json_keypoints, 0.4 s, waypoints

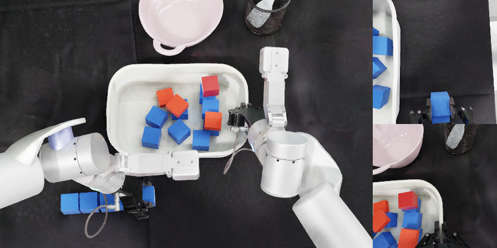R 505 -114 64, 65 8 -76, -4 -99 -14, 4. L 358 81 49, 1 -35 -94, -100 -2 0, 29. Camera 91 22 1110, 35 -2 -94, -6 -100 0
{"right": {"points": [426.9, -123.9, 154.9, 505.2, -101.9, 65.8, 504.2, -125.7, 62.3]}, "left": {"points": [356.7, 122.3, 161.3, 332.9, 80.3, 48.7, 382.2, 81.1, 48.7]}}

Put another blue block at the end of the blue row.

{"right": {"points": [427.0, -123.8, 154.9, 505.2, -103.8, 65.6, 504.4, -123.6, 62.7]}, "left": {"points": [355.6, 122.1, 148.3, 346.2, 80.5, 35.6, 366.2, 80.7, 35.7]}}
